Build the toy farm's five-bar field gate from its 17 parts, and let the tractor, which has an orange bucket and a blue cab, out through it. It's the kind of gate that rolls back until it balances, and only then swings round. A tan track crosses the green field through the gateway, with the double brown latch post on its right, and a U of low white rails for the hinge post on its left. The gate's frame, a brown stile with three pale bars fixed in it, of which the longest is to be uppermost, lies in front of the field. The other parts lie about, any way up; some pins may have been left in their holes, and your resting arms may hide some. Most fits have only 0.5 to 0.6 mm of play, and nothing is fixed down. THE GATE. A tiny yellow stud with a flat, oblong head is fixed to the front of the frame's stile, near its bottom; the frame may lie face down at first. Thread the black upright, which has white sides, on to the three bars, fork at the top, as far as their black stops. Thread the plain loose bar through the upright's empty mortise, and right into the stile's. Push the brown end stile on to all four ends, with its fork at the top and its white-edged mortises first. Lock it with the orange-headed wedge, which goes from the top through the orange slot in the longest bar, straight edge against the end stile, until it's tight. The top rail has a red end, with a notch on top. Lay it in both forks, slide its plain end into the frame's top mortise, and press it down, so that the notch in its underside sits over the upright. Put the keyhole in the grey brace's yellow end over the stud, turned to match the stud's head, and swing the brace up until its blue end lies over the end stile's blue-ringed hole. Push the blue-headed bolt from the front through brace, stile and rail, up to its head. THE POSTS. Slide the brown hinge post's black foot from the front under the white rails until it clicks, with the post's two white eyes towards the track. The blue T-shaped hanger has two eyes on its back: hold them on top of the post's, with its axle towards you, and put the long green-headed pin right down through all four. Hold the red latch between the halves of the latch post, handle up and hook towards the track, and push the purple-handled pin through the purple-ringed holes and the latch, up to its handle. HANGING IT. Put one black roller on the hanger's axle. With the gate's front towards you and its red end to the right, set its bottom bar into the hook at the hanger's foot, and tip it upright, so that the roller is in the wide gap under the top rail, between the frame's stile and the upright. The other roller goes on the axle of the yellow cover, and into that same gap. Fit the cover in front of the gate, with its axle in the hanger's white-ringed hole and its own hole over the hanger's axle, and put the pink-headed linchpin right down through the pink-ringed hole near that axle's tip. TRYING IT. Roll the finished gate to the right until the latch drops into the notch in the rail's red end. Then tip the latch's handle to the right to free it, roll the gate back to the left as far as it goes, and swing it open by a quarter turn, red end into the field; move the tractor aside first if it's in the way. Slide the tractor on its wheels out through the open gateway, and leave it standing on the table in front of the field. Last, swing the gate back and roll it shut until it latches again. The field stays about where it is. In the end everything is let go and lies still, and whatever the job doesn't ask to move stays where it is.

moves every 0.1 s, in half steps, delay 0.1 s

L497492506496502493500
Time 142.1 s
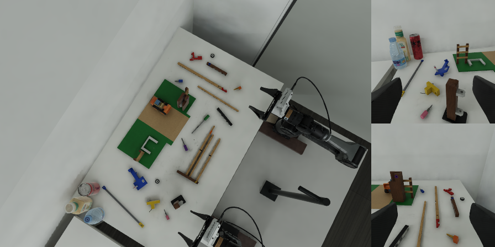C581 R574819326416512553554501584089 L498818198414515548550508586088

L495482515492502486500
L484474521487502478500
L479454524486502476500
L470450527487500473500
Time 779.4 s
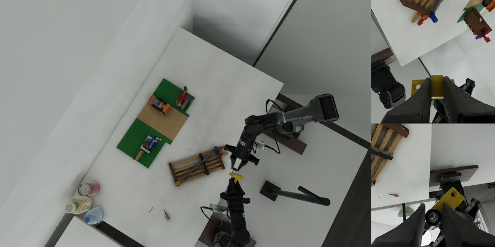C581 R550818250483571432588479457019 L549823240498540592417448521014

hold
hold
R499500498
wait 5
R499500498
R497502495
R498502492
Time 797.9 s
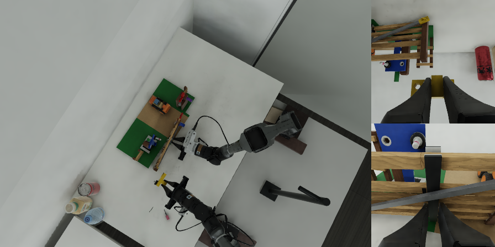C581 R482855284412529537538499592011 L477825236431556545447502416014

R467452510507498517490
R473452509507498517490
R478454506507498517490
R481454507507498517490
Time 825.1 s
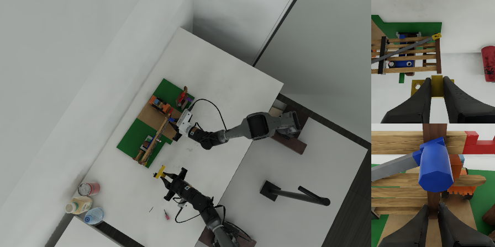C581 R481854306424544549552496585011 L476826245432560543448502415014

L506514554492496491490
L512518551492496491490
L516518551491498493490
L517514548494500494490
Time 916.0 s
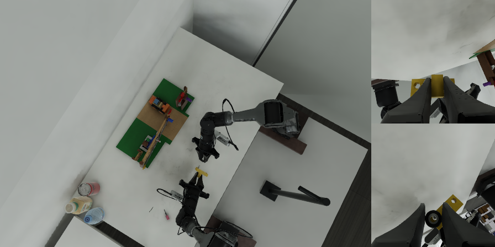C581 R518846260496575434571455445019 L514850245526553581416472546014

R504500500
hold
hold
hold
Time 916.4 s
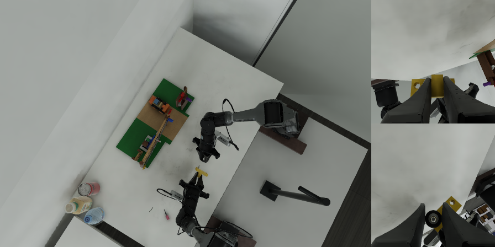C581 R519846260497575433570454445019 L514850245526553581416472546014

hold
R498500497
R495502491
R492504486
R488504484
R487502489
R485498495
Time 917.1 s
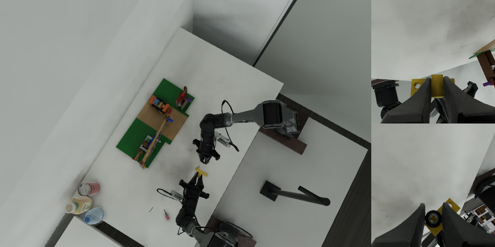C581 R520847258498574433571454447019 L514850245526553581416472546014

R487498498
R488496500
R488496500
R488496500
R488498500
R491498501
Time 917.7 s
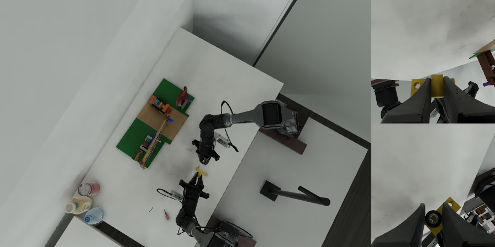C581 R519847257498574433571454446019 L514850245526553581416472546014

R494500501
hold
hold
hold
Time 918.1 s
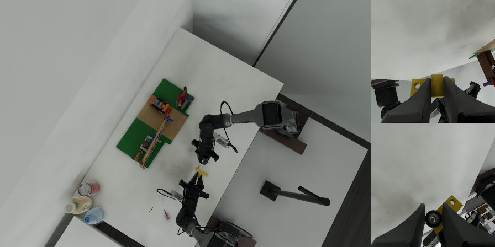C581 R518847258497575433571455446019 L514850245526553581416472546014

hold
R498500497
R496502493
R494502490
R494502490
R494500494
R498500497
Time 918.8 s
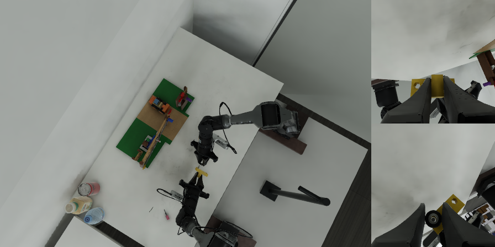C581 R517848256497575433571455446019 L514850245526553581416472546014

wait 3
R498500497
R497500495
R496500493
R493498492
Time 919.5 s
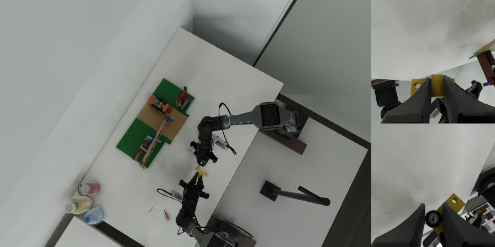C581 R516848255497575433571455446019 L514850245526553581416472546014

R494498494
R496498498
hold
hold
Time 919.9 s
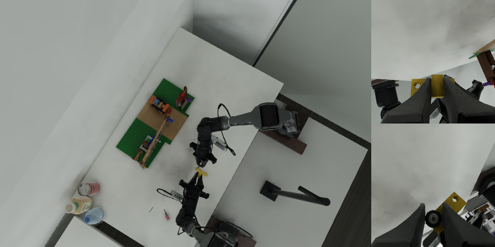C581 R516848255497575433570454446019 L514850245526553581416472546014

hold
R499500498
R497500495
R496500493
R495502491
R497500495
hold
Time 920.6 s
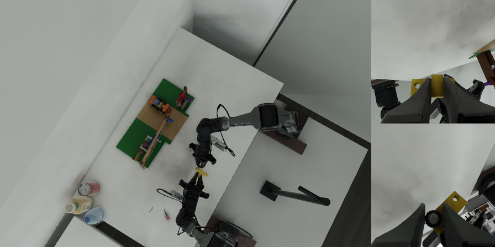C581 R515848254497575433570454446019 L514850245526553581416472546014

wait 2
R498500497
R494500494
R497500495
hold
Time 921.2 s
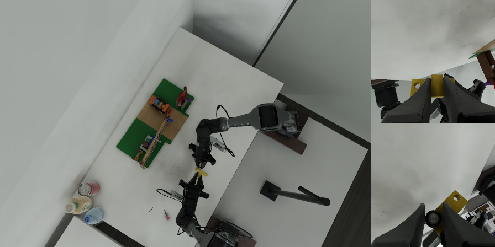C581 R515848253497575433570454446019 L514850245526553581416472546014

hold
hold
R500500500500500500515
R500500500500500500515
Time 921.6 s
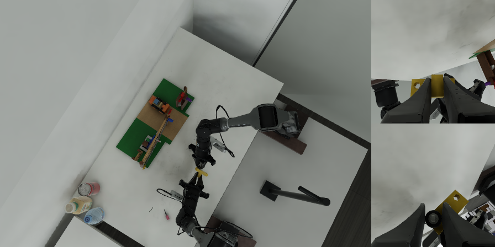C581 R515848253497575433570454446019 L514850245526553581416472546014

R500500500500500500508
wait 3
R508498509500498500500
R512494516
R516492519
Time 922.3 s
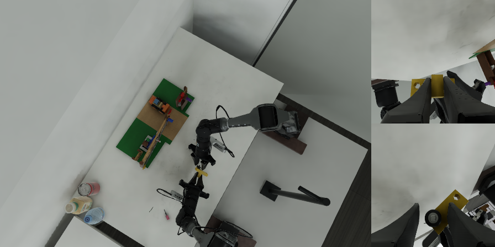C581 R515848253497575433571454446034 L514850245526553581416472546014

R516494516
R517496518
R518498519499496498500
R519498521
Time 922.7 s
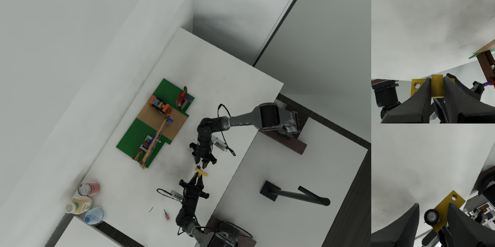C581 R516847254496575434571455446034 L514850245526553581416472546014

R519498521
R521498520
R518498515
R516498511
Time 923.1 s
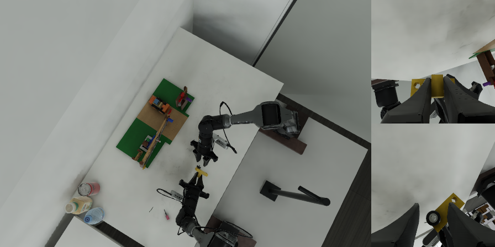C581 R517847257496575433571455446034 L514850245526553581416472546014

R514498508
R515500505
R515500505
R515500505
R510500506
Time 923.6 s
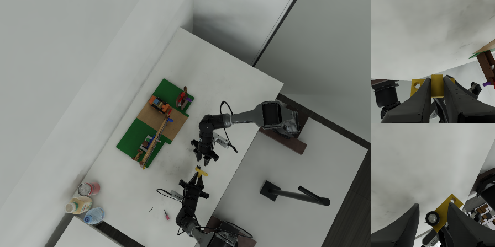C581 R518847257497574433571455446034 L514850245526553581416472546014

R506500503
hold
hold
hold
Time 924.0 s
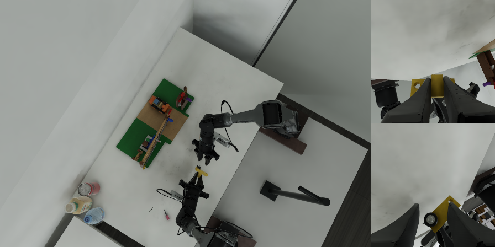C581 R519846258498574433571454447034 L514850245526553581416472546014

hold
R504488511500498504500 L490484506501502506490
R509476523499498510500 L478468510503502512490
R498474524501496521500 L458450520506500522490
R486478520505496527500 L439440527507498528490
R477482511504496530500 L434440530508496530490
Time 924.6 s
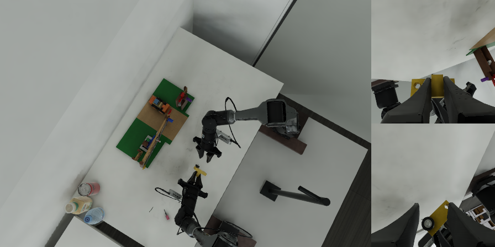C581 R520843261495574433574457448034 L512847246524553581418467546014

R469486507505496532500 L431436529508494530490
R465490504508496533500 L431432529509492532490
R464492502509496534500 L428428528510492533490
R469496499505498525500 L445446521508492525490
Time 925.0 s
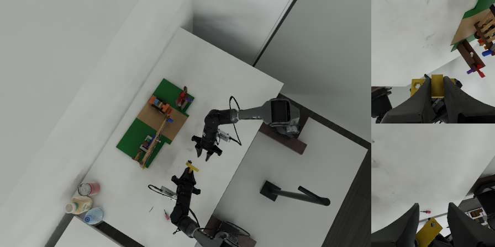C581 R517841262486574435583473452034 L502837251515552584425451544014

R463496501508496530500 L448448519507492524490
R455498503513494539500 L448444519506492526490
R448500507520490546500 L442432520508492530490
R447500508524490549500 L439428522509490532490
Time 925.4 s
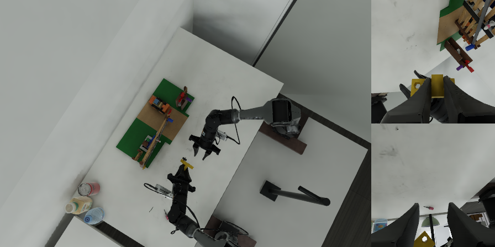C581 R513840263478575437589489455034 L496830253509551586431441542014

R451498511523492542500 L436420521511488535490
R455498510521492539500 L433412521512488537490
R458498511520494534500 L432402519515486538490
R465498507516498528500 L444420515513488530490
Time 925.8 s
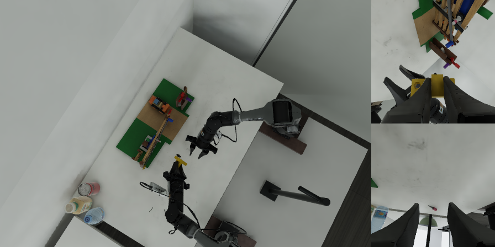C581 R509841264468575443592511462034 L489821257500548588440430538014

R464498510517498525500 L447418513511486531490
R463498512519498528500 L444408512512484532490
R460498514523496531500 L438392513515484538490
R463498512518498527500 L447410508514486531490
